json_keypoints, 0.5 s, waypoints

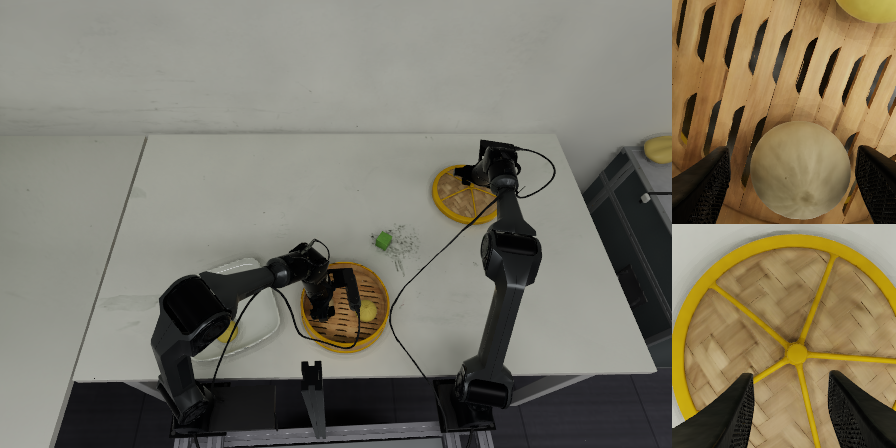R 560 -411 95, 43 -10 -90, -20 -98 1, 40. L 225 22 47, 1 -11 -99, -99 -15 1, 70. Camera -146 12 987, 54 -2 -84, -2 -100 1
{"right": {"points": [508.2, -399.3, 203.2, 565.6, -381.3, 95.1, 553.8, -440.1, 95.7]}, "left": {"points": [223.8, 35.0, 166.1, 179.9, 15.0, 47.3, 269.3, 28.2, 46.4]}}

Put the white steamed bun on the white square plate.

{"right": {"points": [508.9, -398.9, 203.0, 566.4, -380.7, 95.0, 554.6, -439.6, 95.5]}, "left": {"points": [219.3, 37.4, 164.1, 191.6, 19.8, 45.0, 249.6, 27.6, 44.7]}}
